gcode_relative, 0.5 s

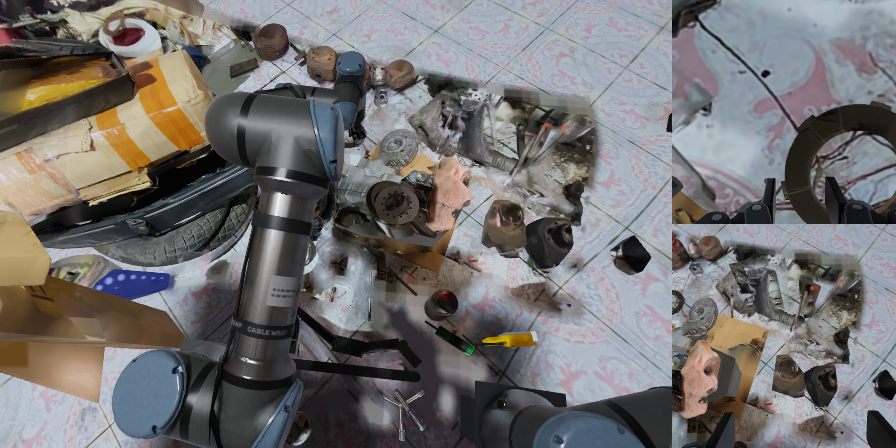R 376 -361 664, 45 -1 -89, -1 -100 1, 88. L 781 103 37, 0 -1 -100, 87 49 0, 37. Camera 74 3 1008, 37 11 -92, 14 -99 -7

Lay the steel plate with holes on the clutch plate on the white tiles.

T2 G91 G1 X-39.7 Y-24.1 Z125.5 A2.1 B-1.3 C-16.9 S38.3
